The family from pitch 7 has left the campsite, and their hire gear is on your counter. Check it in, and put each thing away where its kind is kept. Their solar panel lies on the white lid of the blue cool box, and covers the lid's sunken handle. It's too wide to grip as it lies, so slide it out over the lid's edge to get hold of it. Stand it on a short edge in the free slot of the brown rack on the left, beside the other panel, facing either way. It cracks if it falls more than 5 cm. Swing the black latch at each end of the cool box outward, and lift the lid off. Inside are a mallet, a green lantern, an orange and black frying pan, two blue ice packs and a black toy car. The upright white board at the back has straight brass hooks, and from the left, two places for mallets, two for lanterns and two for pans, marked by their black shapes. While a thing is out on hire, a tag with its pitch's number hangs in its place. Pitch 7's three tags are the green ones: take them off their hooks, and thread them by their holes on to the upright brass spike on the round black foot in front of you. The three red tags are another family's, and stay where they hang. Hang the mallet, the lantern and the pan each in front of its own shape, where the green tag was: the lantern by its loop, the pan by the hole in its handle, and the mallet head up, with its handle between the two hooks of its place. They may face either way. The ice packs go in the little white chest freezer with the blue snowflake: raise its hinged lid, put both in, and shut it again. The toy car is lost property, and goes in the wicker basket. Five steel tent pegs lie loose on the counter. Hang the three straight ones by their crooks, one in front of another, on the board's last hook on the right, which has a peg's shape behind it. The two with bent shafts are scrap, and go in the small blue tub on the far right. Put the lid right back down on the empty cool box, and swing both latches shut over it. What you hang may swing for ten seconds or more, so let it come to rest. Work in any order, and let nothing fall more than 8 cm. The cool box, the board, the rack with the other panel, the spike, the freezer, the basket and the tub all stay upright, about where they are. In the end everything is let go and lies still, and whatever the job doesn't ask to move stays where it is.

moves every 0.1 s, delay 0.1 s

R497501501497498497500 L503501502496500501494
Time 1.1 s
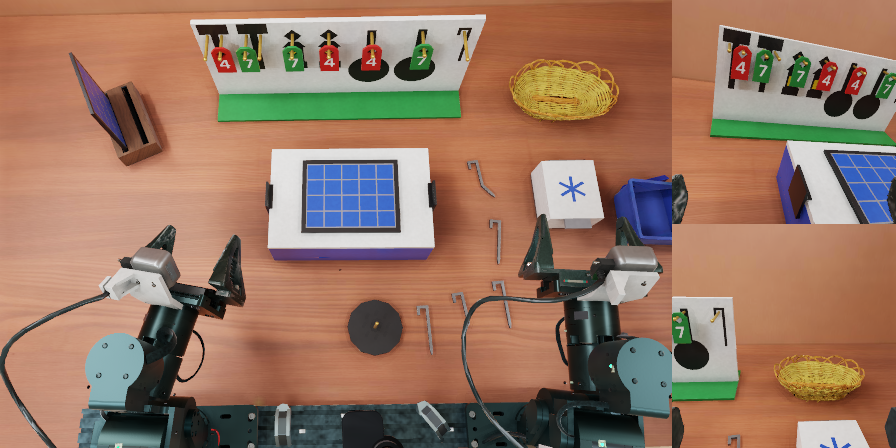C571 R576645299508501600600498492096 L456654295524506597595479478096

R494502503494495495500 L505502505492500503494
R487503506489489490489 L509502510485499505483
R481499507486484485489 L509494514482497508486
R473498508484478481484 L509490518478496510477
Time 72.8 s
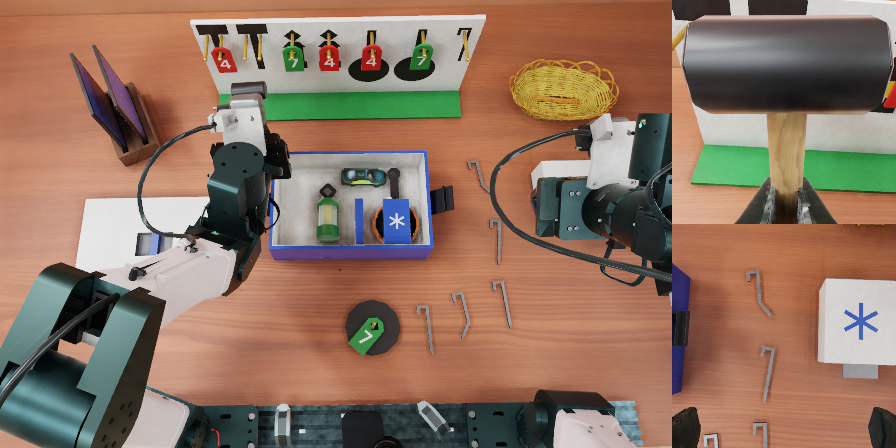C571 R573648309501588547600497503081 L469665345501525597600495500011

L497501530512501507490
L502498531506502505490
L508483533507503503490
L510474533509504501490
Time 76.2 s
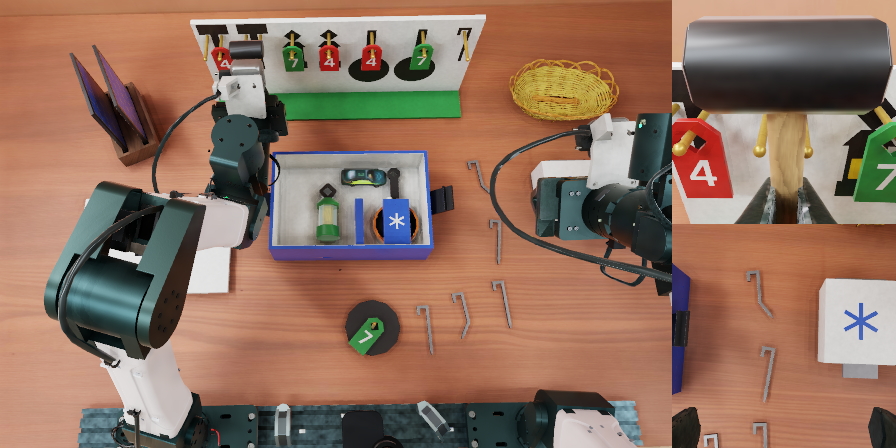C571 R573648309501588547600497503081 L467662363499506600600501501011

L499519509
L498521509497499501490
L497518507
L497516504
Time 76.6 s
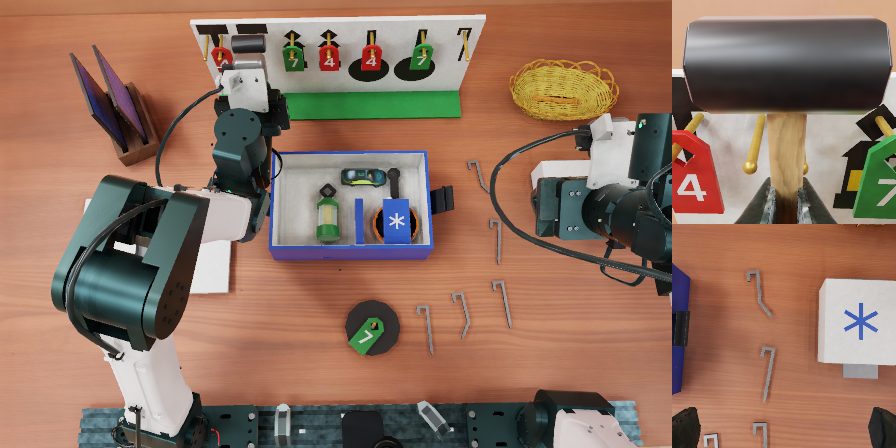C571 R573648309501588547600497503081 L468662365499506600600501501011

L497515502
L497515502
L497515502
L497515502
L497514502
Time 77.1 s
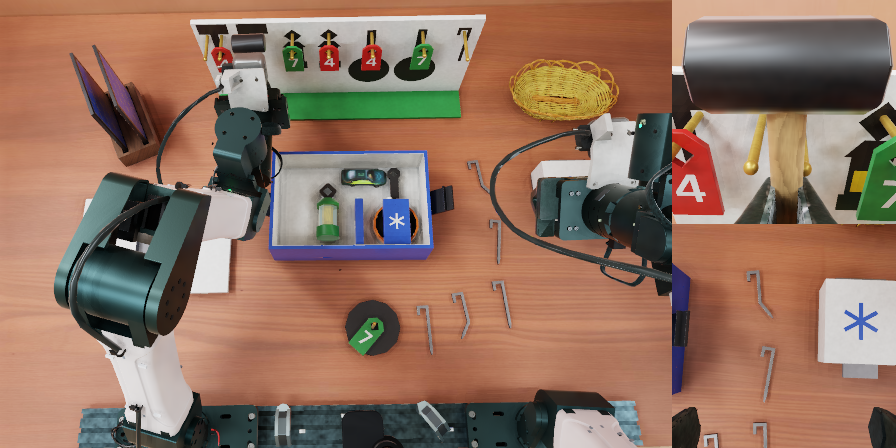C571 R573648309501588547600497503081 L468664366498506600600501502011

L498509501
L499503500
hold
hold
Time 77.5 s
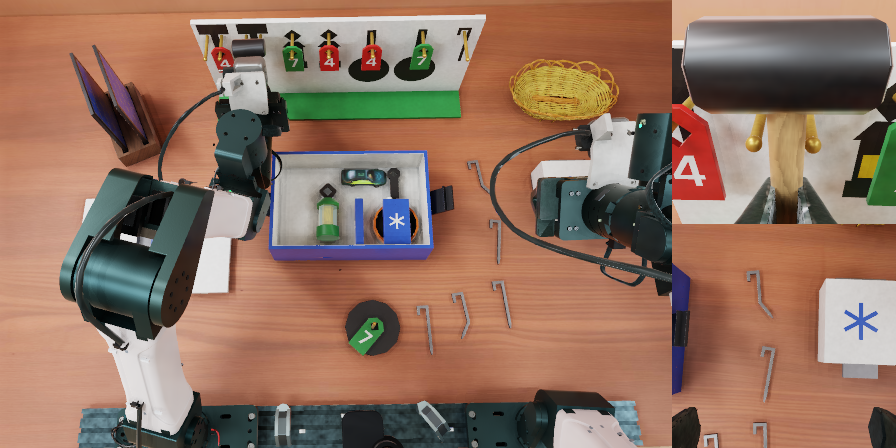C571 R573648309501588547600497503081 L467666366498508600600502502011

hold
L500500506
L500501511501500499490
L499503514
L499506512500500500490
L500505510
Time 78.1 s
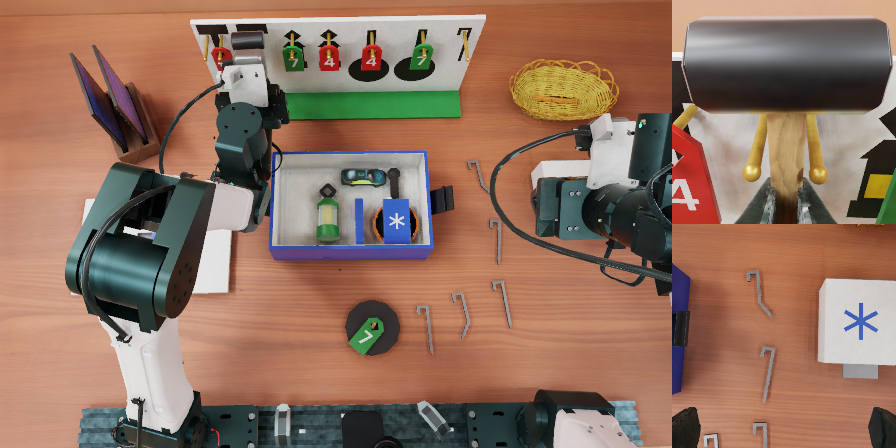C571 R573648309501588547600497503081 L467666370497506600600501503011

L501504506
L501506503
L501509501498500500490
L501511501
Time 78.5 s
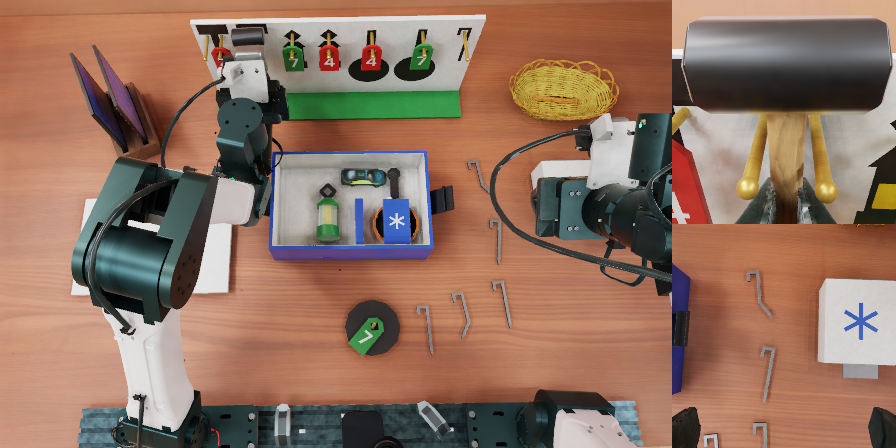C571 R573648309501588547600497503081 L466667372497506600600501503011

L501511501498500500490
L501508500
L501504500
hold
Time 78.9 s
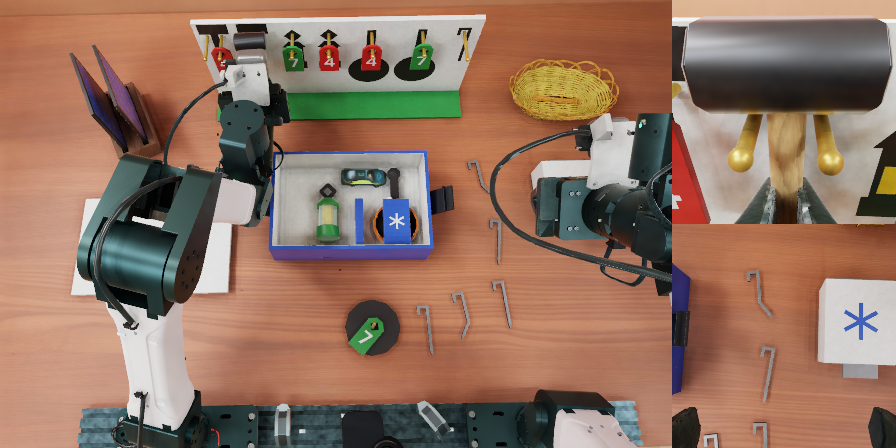C571 R573648309501588547600497503081 L466670372497508600600502503011

hold
L500501500500500500514
L501501500499500500512
L501502500499500500509
L500502500
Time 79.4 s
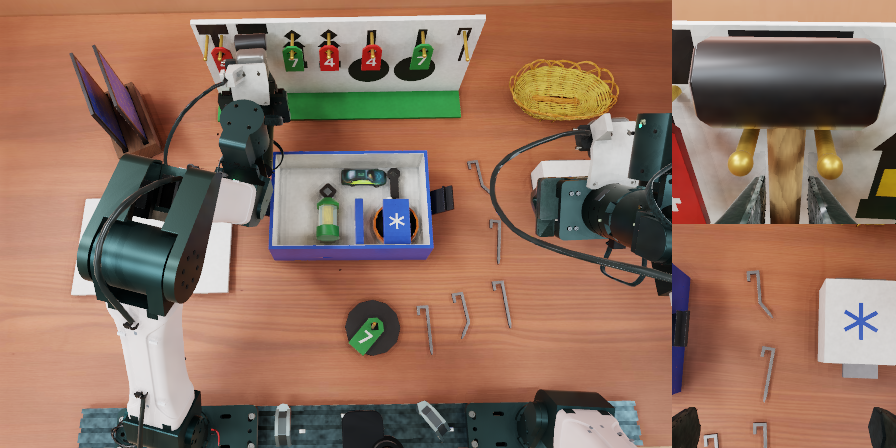C571 R573648309501588547600497503081 L467669372497507600600501503022

L500503499
L500503499
L500502499
hold
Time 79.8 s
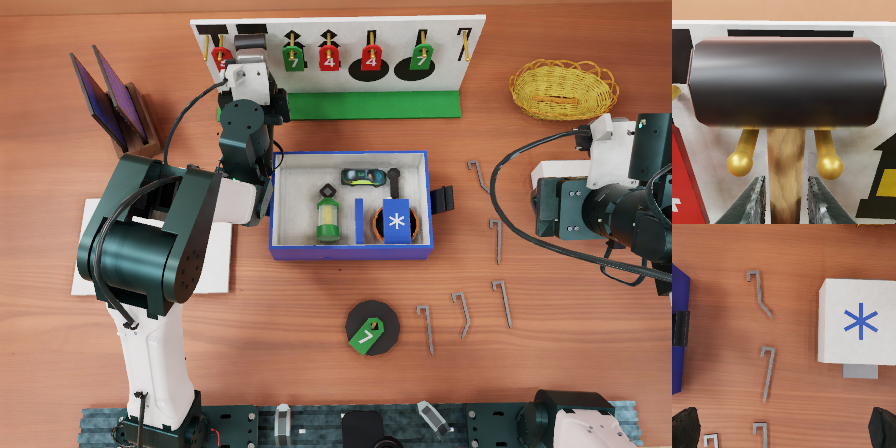C571 R573648309501588547600497503081 L467670372497508600600502503022

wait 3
L502499492
L503498485
L503497477
L502490472
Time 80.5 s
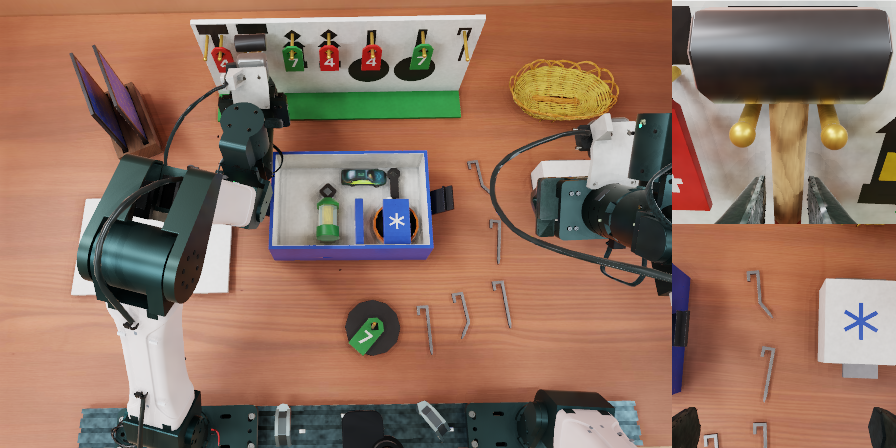C571 R573648309501588547600497503081 L466672370497511599600502503022

L503475468503500499500
L502466465504500499500
L511464468505500499511
L519468472504500499511
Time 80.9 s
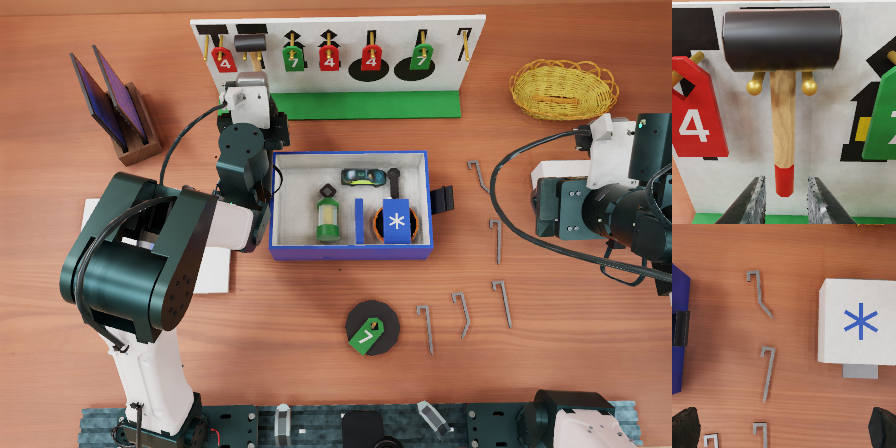C571 R573648309501588547600497503081 L468669361498511599600503502025

L529480483503500499522
L529488491502500500518
L523492497502499500508
L515495506503498499506
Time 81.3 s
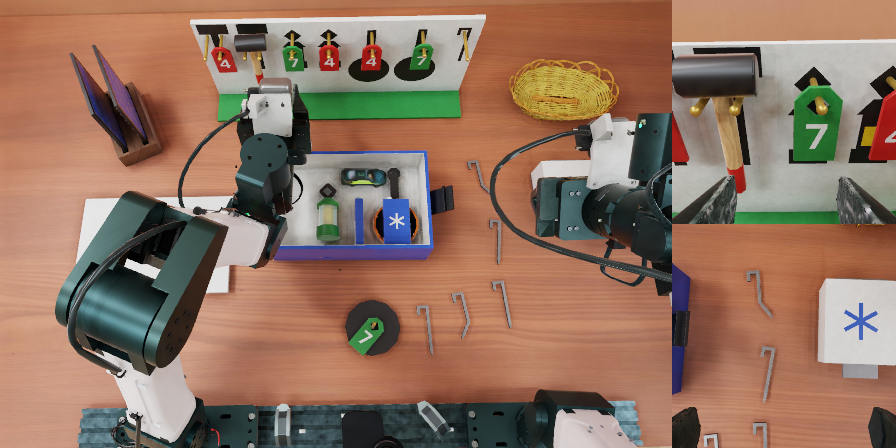C571 R573648309501588547600497503081 L478664356501509600600503498049

L509501512502498499506
L506508513
L506507510
L504503509
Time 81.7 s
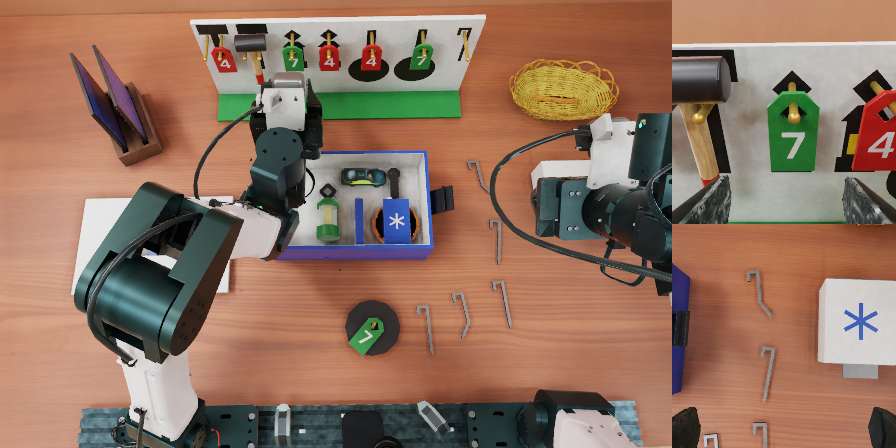C571 R573648309501588547600497503081 L481665359500508600600503499055

L502502508
L501502508
L500502508
L501502508
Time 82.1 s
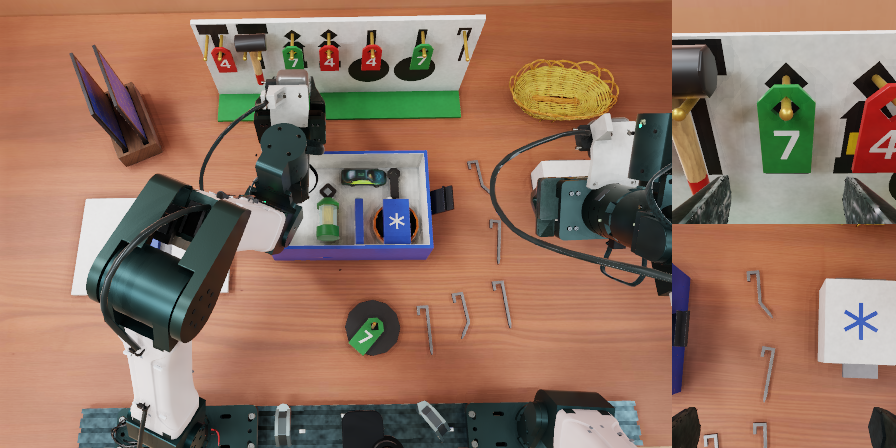C571 R573648309501588547600497503081 L482667361500508600600503499055

L500500506
L499499504
L498498503
L498497503
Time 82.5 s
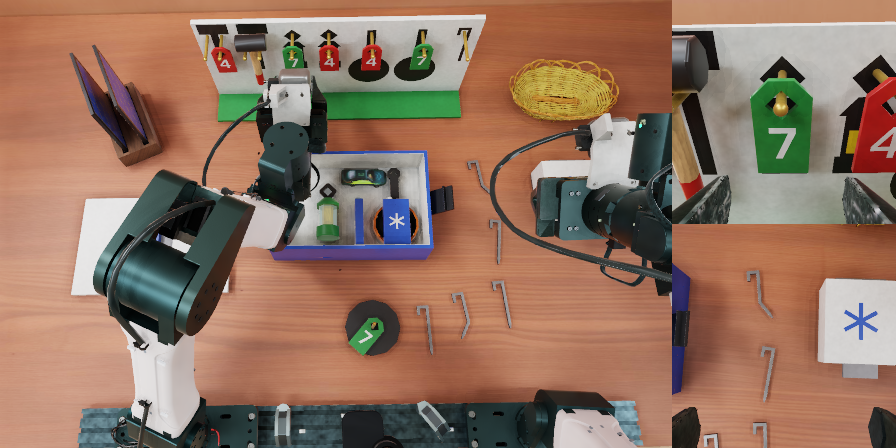C571 R573648309501588547600497503081 L482668362500508600600503499055

L498498503
L498498503
L498499502
hold
hold
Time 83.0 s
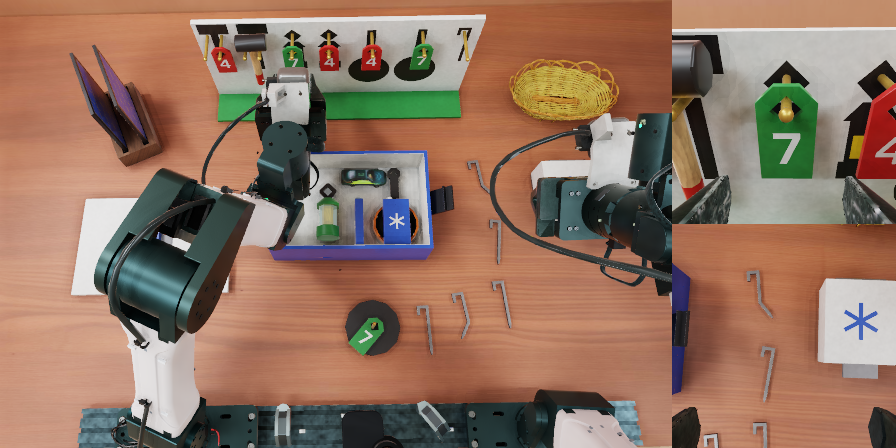C571 R573648309501588547600497503081 L482668363500507600600503500055

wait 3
L501499505
L501499511
L500500513
L500502512
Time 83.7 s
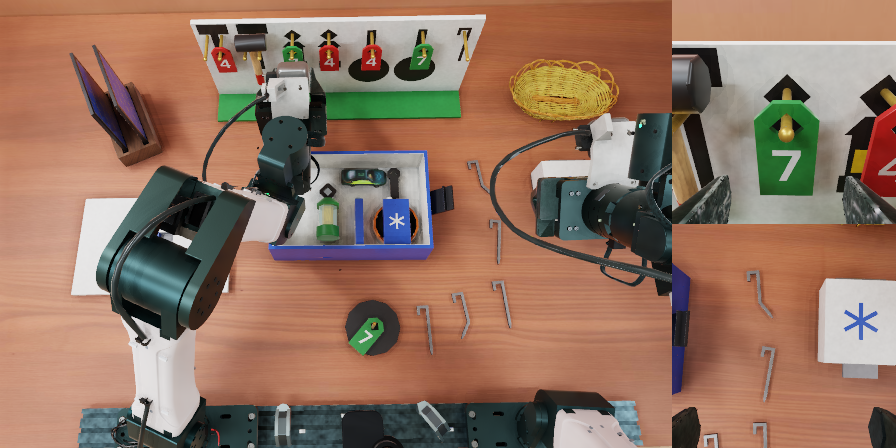C571 R573648309501588547600497503081 L482666366499506600600502501055

L501504509
L502503506
L502503506
L502503507
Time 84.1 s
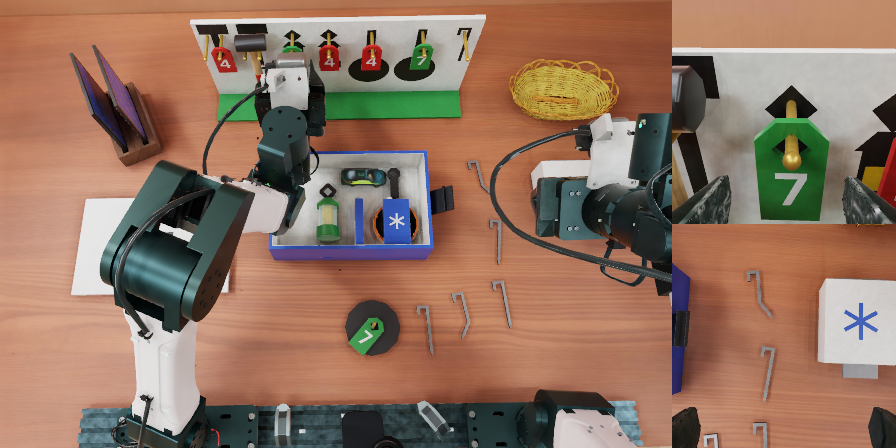C571 R573648309501588547600497503081 L481666369499506600600502501055

L502503508
L502504506
L502504503
L502504501
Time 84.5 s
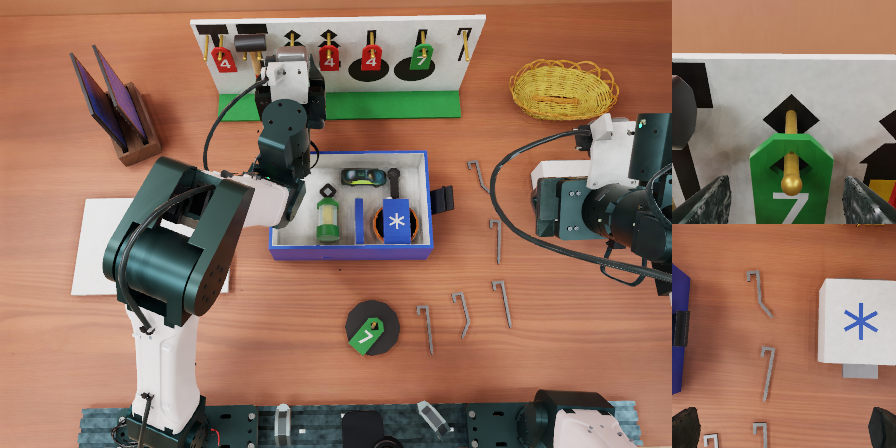C571 R573648309501588547600497503081 L481666371499505600600502501055

L502503500
L502503500
L502502500
hold
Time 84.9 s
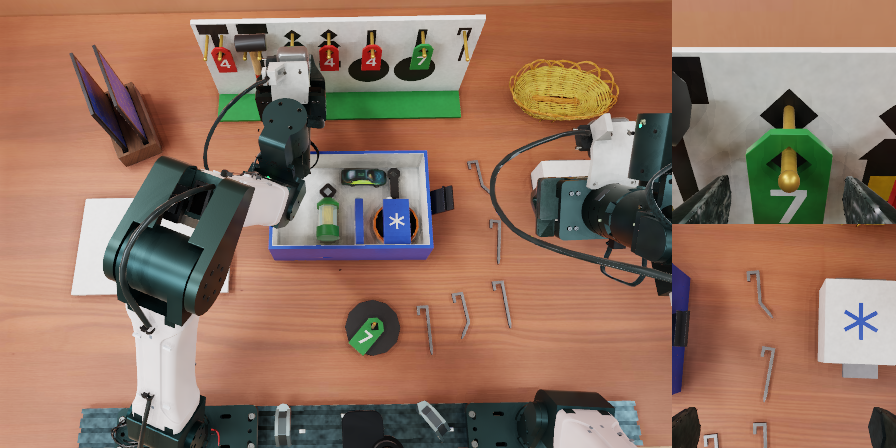C571 R573648309501588547600497503081 L481667371499507600600502501055

hold
L500501499500500501476
L500500499500500501476
L500501499500500500488
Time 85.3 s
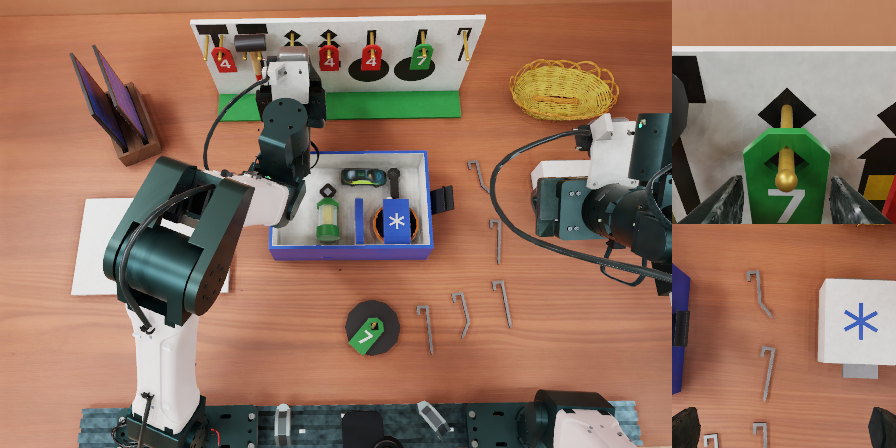C571 R573648309501588547600497503081 L482667371500507600600502500037

hold
hold
hold
L500501499500500500469
L500500500500500500469
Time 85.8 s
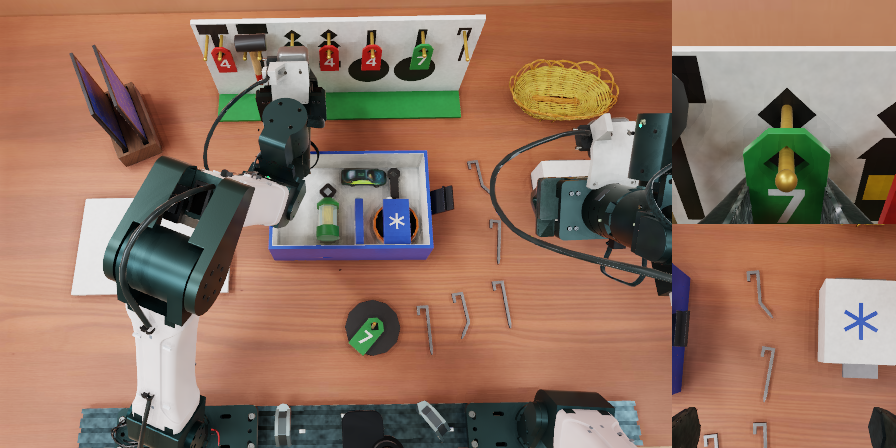C571 R573648309501588547600497503081 L482667371500507600600502500030

L500501499500500500473
L500501499500500500473
L500501500500500500473
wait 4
L501499496
L503498493
L502497490
L500496487
L500495485
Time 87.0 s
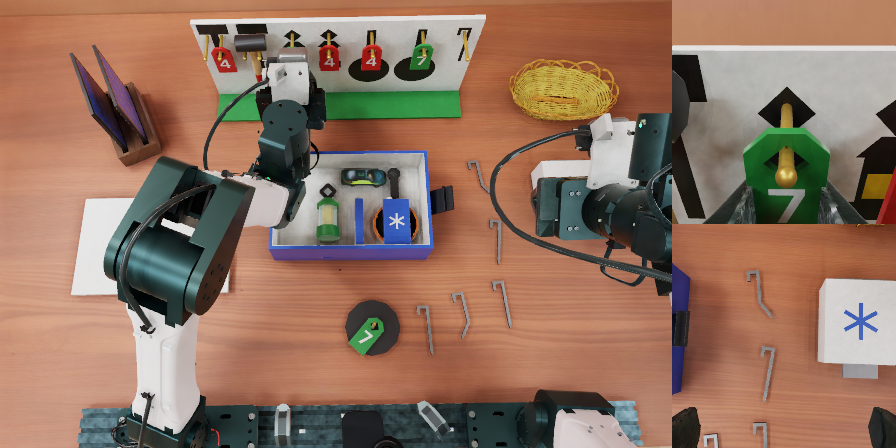C571 R573648309501588547600497503081 L482667371500506600600502500029

L500494484
L500492484
L501491483
L500487474
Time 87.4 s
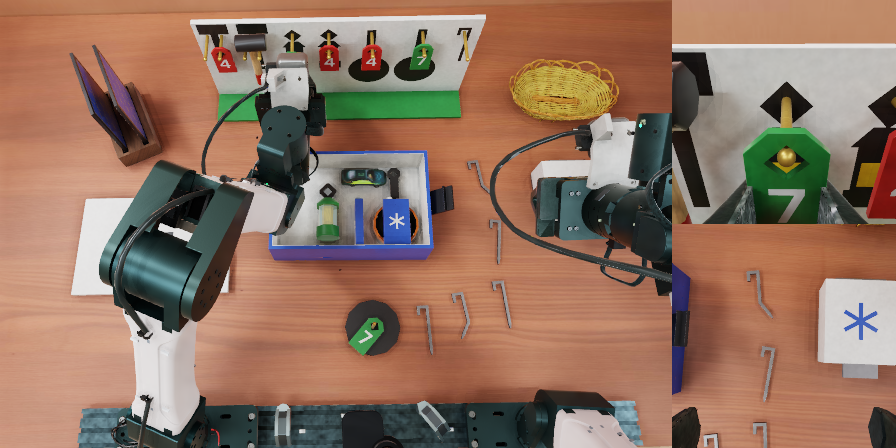C571 R573648309501588547600497503081 L482667368500507600600502499029

L500482467
L504475456496502502490
L507471447492504503490
L513474440486508505490
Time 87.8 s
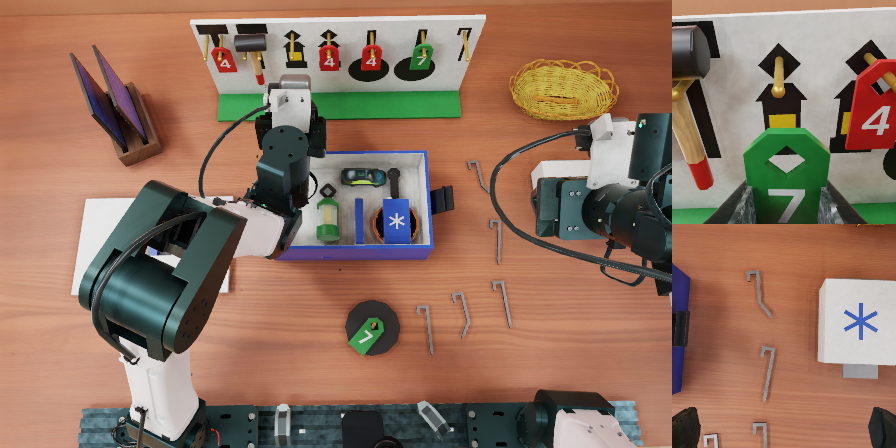C571 R573648309501588547600497503081 L483667357503516599600506496029

L517481437481510506490
L519486436479512506490
L521487436479513505490
L523489436478514504490
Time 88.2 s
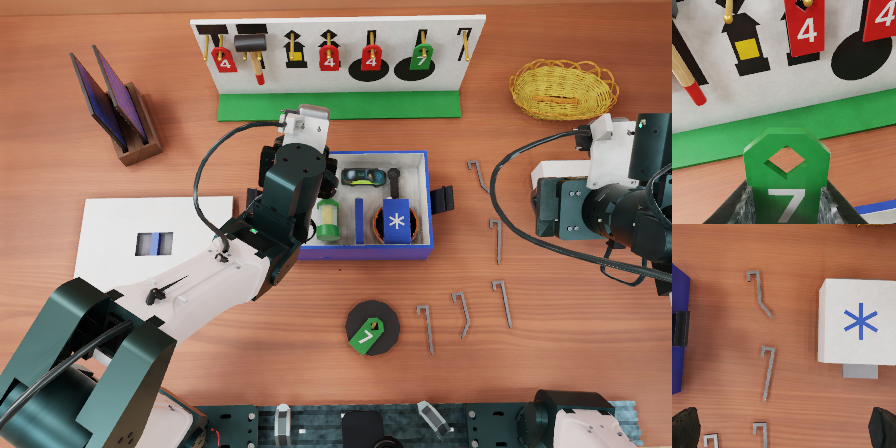C571 R573648309501588547600497503081 L488666335509546588597516481029

L525489438477514504490
L529482443479513502490
L531478445480513500490
L530480444479513500490
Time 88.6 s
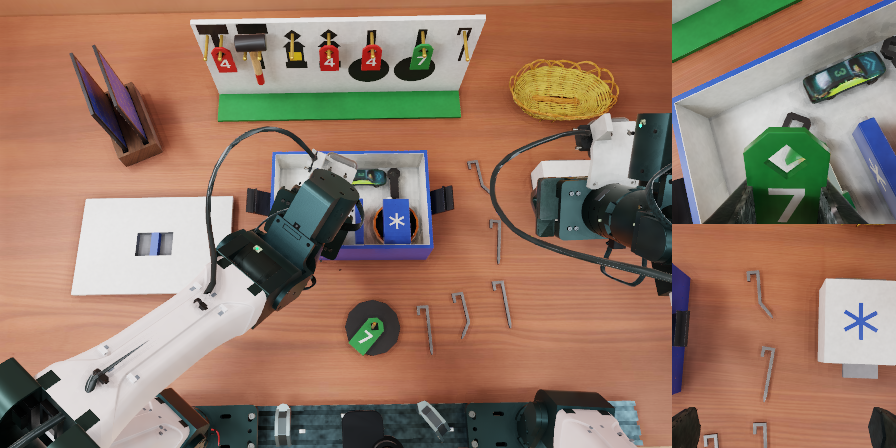C571 R573648309501588547600497503081 L493669312513576563590518460029

L529484442477512501490
L530486441476512501490
L531490440475512502490
L529499440474512503490
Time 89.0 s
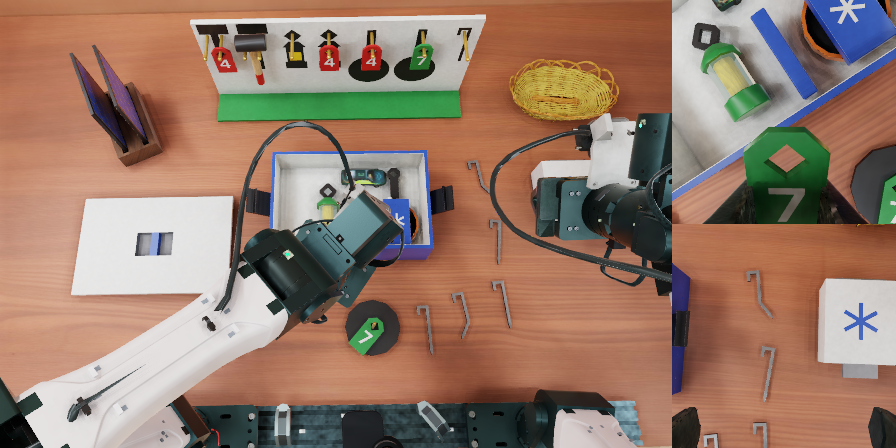C571 R573648309501588547600497503081 L501667292513593535581511442029

L528503440474511504490
L523511452479508502490
L519518462484506500490
L511526475490503499490
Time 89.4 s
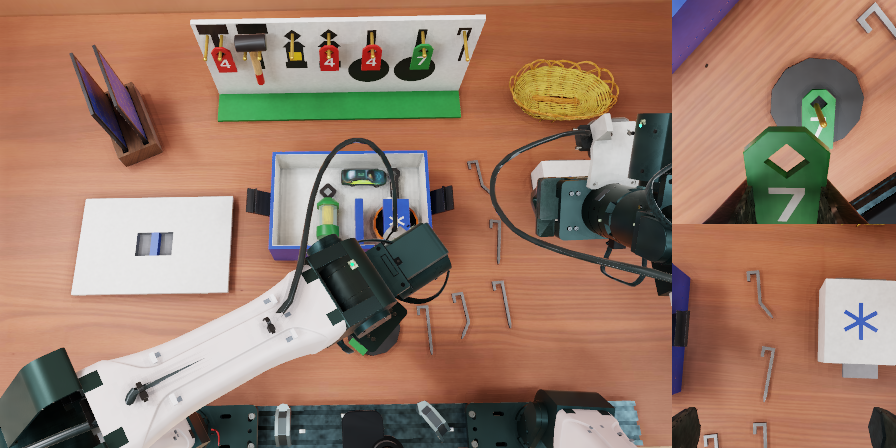C571 R573648309501588547600497503081 L508671276508599507572499431029

L505533483495501499490
L497534486496500501490
L494530488497500503490
L495517491
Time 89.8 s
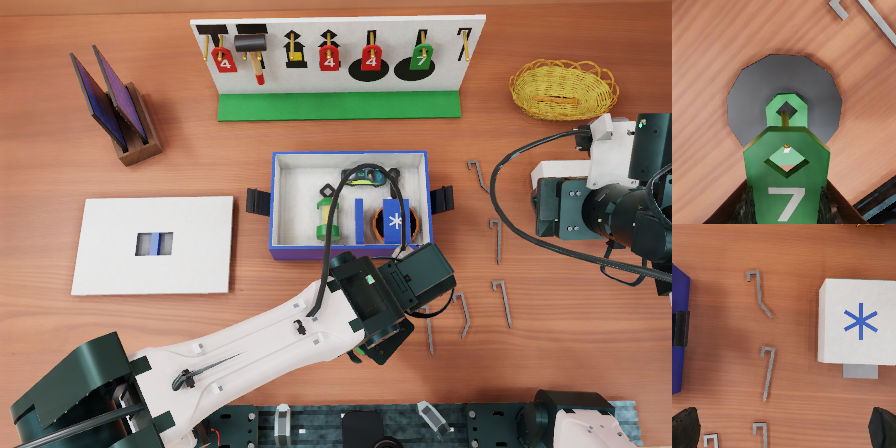C571 R573648309501588547600497503081 L511681272510599502571494430029

L495509492
L496503494
L496502495
L496502495
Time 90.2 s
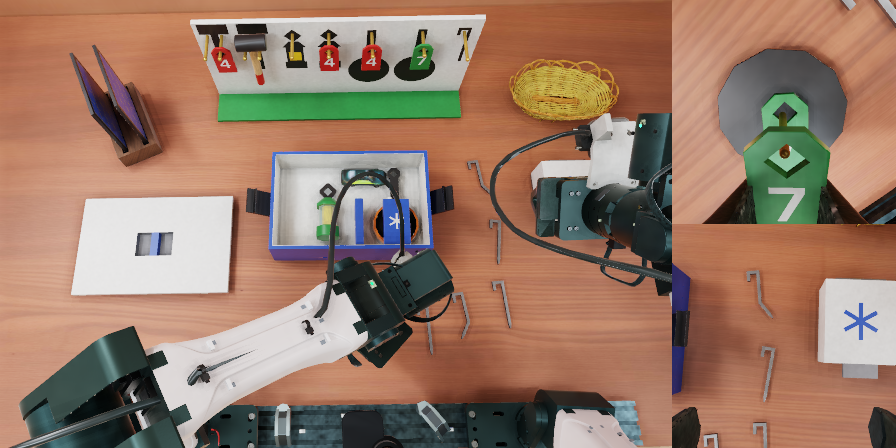C571 R573648309501588547600497503081 L511684271509600501571494430029

L496502495
L497501496
L499499498
L500498499
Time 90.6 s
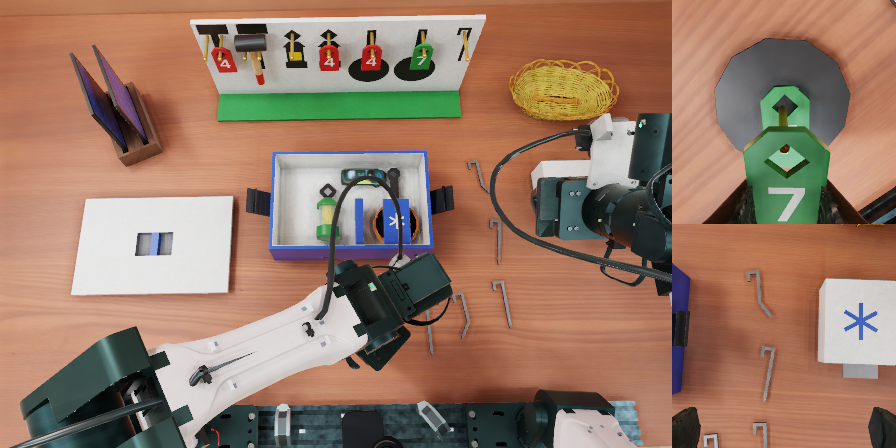C571 R573648309501588547600497503081 L510685270508600501571495430029

L500498499
L500498500
L500498500
L501497500
L501497500
L501498500
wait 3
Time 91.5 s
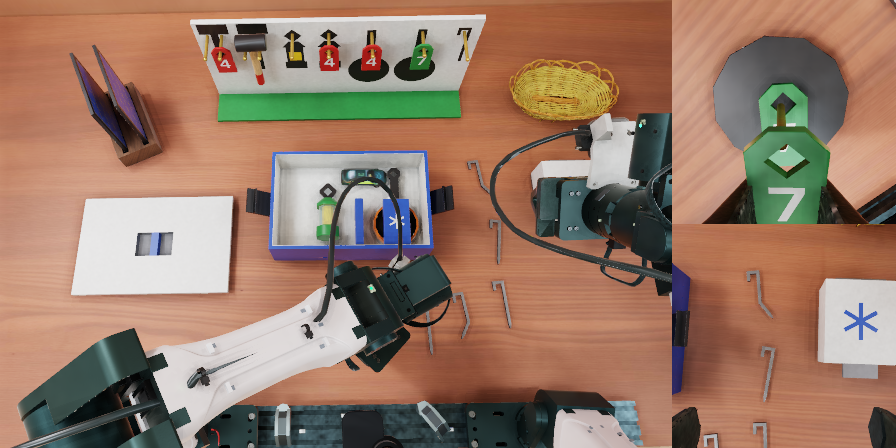C571 R573648309501588547600497503081 L510685270508600501571495430029

L498503500499500501490
L496508500498499503490
L496513500498499504490
L496517500497499506490
L495521500496499507490
L496522500496500507490
L498519501497500506490
L499514501498500504490
